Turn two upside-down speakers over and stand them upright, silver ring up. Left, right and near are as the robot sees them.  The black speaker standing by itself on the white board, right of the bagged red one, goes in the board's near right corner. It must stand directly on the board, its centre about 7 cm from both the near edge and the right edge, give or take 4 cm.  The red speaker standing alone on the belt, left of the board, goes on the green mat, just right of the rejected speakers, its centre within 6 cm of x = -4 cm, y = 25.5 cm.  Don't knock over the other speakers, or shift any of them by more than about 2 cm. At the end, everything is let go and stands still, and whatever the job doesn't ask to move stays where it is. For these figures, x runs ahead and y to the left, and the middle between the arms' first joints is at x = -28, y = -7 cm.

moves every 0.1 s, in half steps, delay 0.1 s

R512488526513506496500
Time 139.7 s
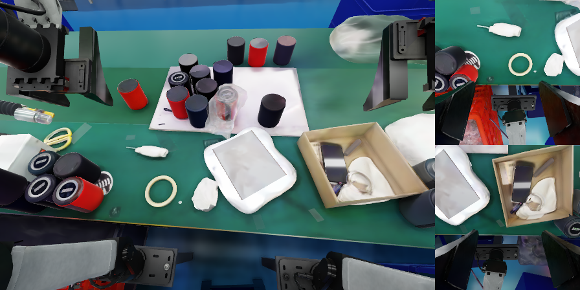C560 R576561302505588547600498493087 L439561311505588547600497494087

R521476552527512492500
R522474554527512492500
R512490551533516493500
R502504543539522491500
R488516539547526491500
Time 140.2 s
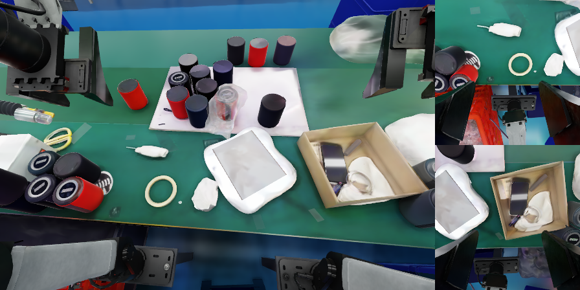C560 R578564309510583556599497487087 L439561311505588547600497494087

R477502544562526491500
R475496551568528491500
R477494559571530492500
R477494565573530492500
R477494565573532494500
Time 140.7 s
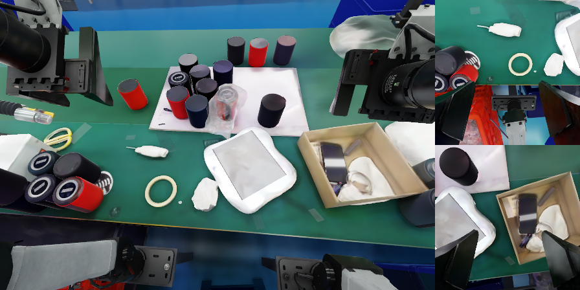C560 R569575312519565574597496478087 L439561311505588547600497494087

R474488563576532495500
R474480562578532496500
R469476561579532500500
R467472559580532504500
R464476556576530505500
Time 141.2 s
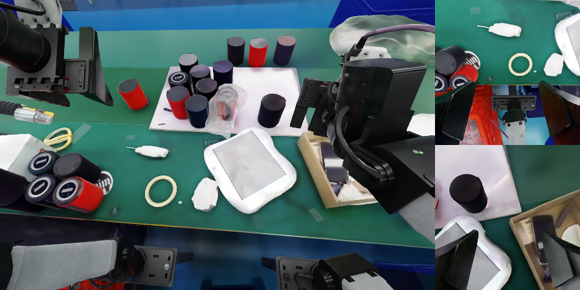C560 R559587320529538588595499469087 L439561311505588547600497494087

R463484552569528507500
R463494544563526509500
R467498537555522509500
R468502532548520509500
R469506530541518507500
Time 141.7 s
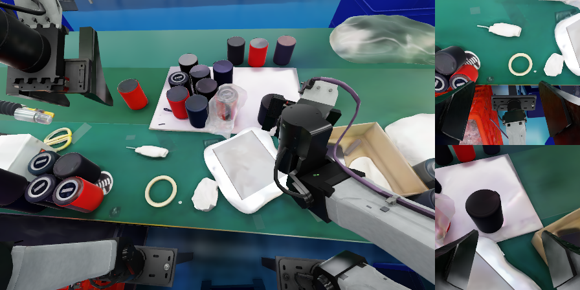C560 R549598328537517592592505462087 L439561311505588547600497494087

R481490520535514507500
R482498516528510504500
R477508515521506502500
R467532516513504496500
R476526509510502497500
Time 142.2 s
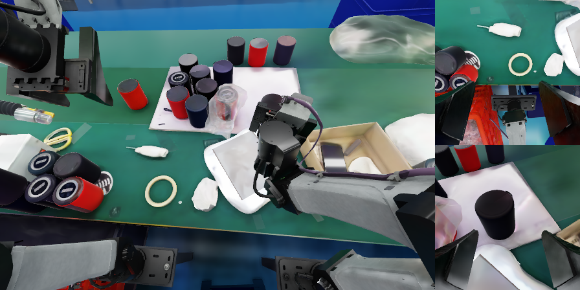C560 R543607332539508592592507461087 L439561311505588547600497494087

R483514507508502498500
R488504508506504500500
R487514506501502498500
R485518506499502496500
R486510508501502498500
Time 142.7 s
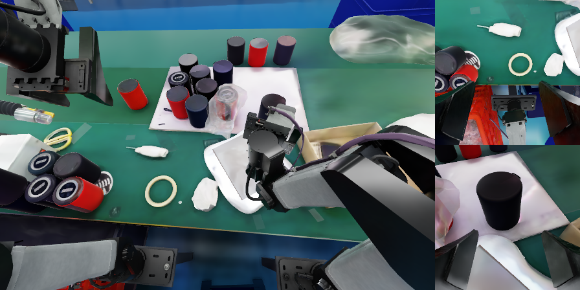C560 R541614332538510592592502462087 L439561311505588547600497494087

R486502510504502499500
R488500510504502499500
R488498510
R488500508504502499500
R486500508501502498500
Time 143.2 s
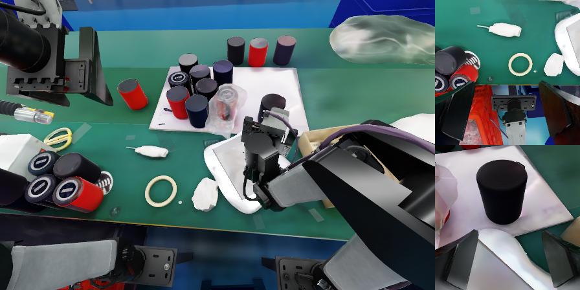C560 R540618333537511592593500463087 L439561311505588547600497494087

R490496507
R492492509
R495492505
R495494505
R495492505
R495492505
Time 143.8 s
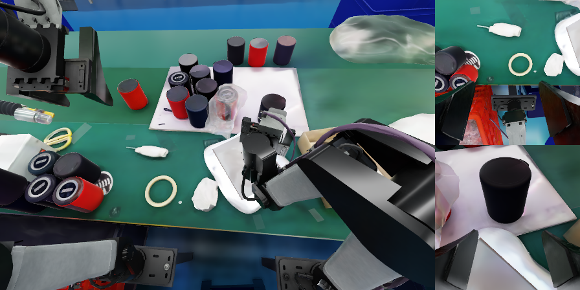C560 R539618333537511592593499463087 L439561311505588547600497494087

R497494503
hold
hold
hold
hold
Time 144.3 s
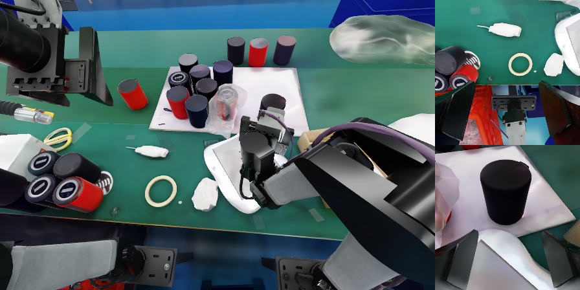C560 R538618334539510592592499461087 L439561311505588547600497494087

hold
R502510516498502501500
R505520532495504497500
R517528553495510497500
R533532565495516497500
R541528555493516498500
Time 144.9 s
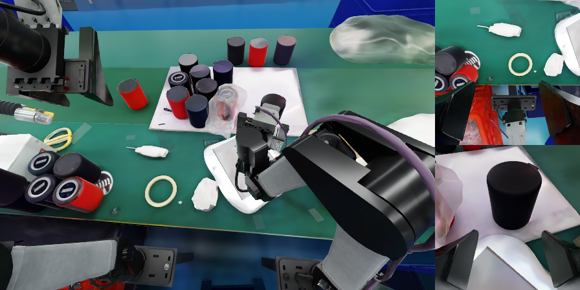C560 R538620341542510590591499458087 L439561311505588547600497494087

R541526551493516498500
R538524545493512498500
R535526542493512498500
R537526535493510498500
R531522529495508497500
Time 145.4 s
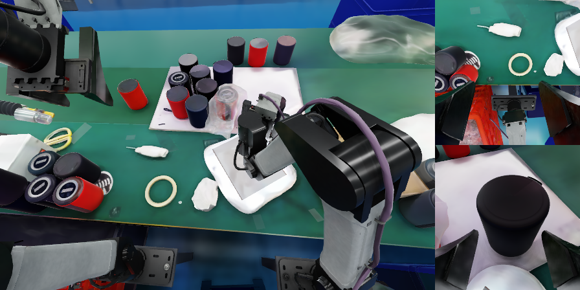C560 R543623351549510586587500450087 L439561311505588547600497494087

R528520525496508499500
R526518520496506499500
R522514512496506499500
R522512510496504499500
R522514512496504499500
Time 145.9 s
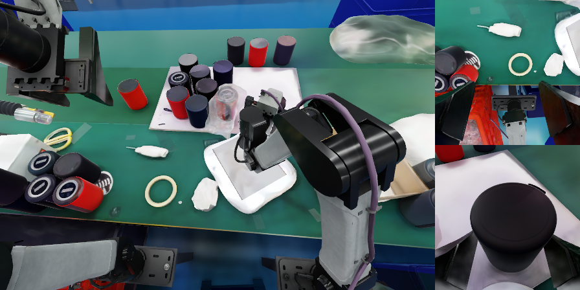C560 R545623355552509585585500448087 L439561311505588547600497494087

R523514516496504499500
R524514518496506499500
R522514512496504499500
R519514507
R516514504
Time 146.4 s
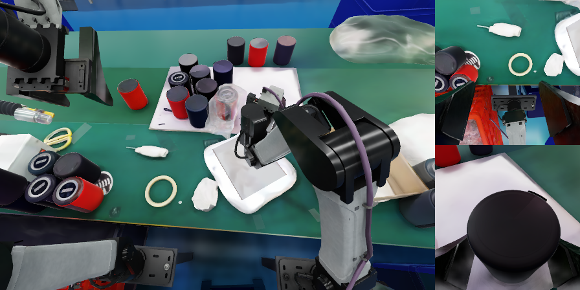C560 R547624358554508584584501445087 L439561311505588547600497494087

R515514502
R515514502
R515514502
R511512503
R504508501
R498506501
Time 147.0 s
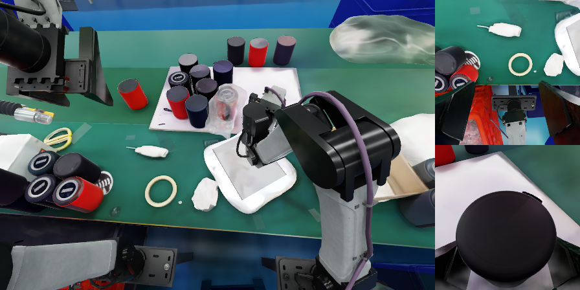C560 R549625358556509583583500444087 L439561311505588547600497494087

R498504501
R500504500
hold
hold
hold
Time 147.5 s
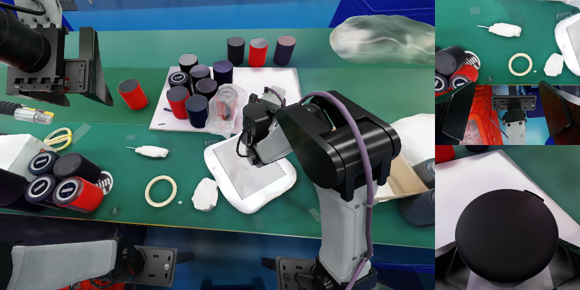C560 R549625358555510583583499445087 L439561311505588547600497494087

hold
R500500500500500500460
R500500500500500500460
R501500498500502500460
R501500498500502500460
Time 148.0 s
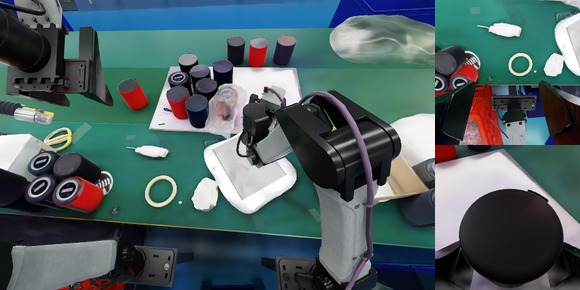C560 R548625358554510584584499446080 L439561311505588547600497494087

R501500498500502500460
R504470501509506504490
R507442504519510507490
R512458492502514508490
R517474481486518508490
R517458479474520518490
R515440481470522525490
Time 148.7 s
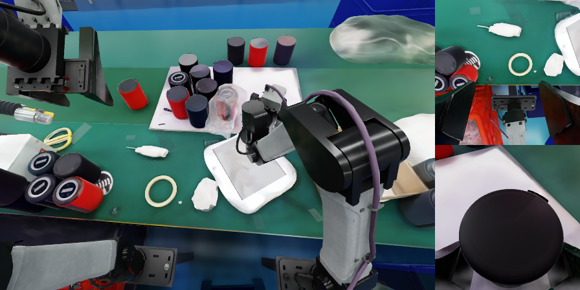C560 R549625357556518581582498443080 L439561311505588547600497494087

R521434479468524532490
R523430479471528535490
R522444475471526537490
R519458472469524538490
R515468466468522540490
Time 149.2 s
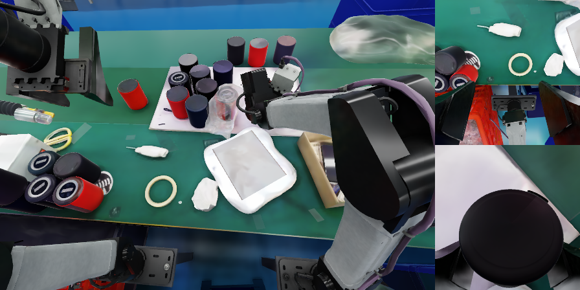C560 R553619356561547564573497432080 L439561311505588547600497494087

R513468467468522542490
R508474471470522542490
R506488469468520540490
R501504466464518541490
R498512465462516542490
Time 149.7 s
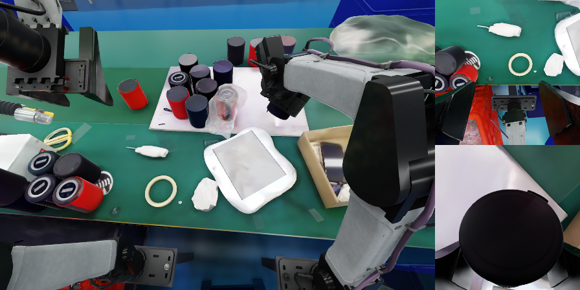C560 R556616353553573544564501423080 L439561311505588547600497494087

R496508466465516543490
R493502467467514545490
R487498468469514546490
R483498469469514546490
R481498468470512548490
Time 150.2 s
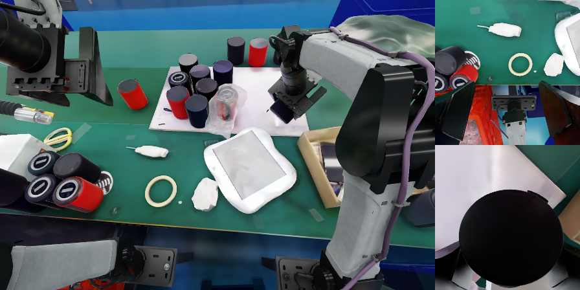C560 R558619351534591523555501416080 L439561311505588547600497494087

R478498467468512549490
R476498465469512551490
R472496466469512552490
R470496467470512554490
R467494470470512554490
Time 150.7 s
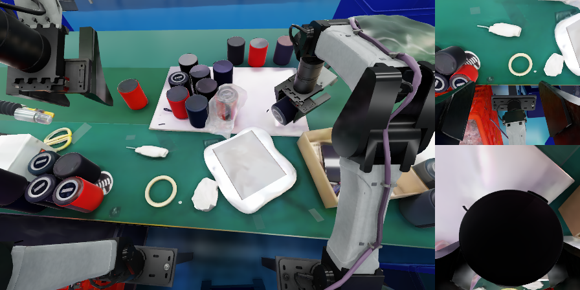C560 R558622349509599506547501412080 L439561311505588547600497494087

R471494477475512551490
R471494479476510548490
R482500487485508534490
R493506496491504521490
R490498493493500512490
